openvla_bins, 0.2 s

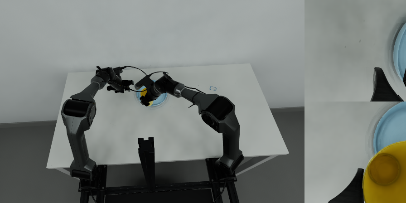R -19 -19 983, -28 24 93, 70 -61 37, 70. L -148 -65 1043, 28 26 92, 95 -22 -22, 30. Camera 940, -1 -52 -85

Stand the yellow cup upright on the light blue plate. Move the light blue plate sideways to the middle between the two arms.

130 118 135 128 130 132 161 115 130 122 128 128 128 76
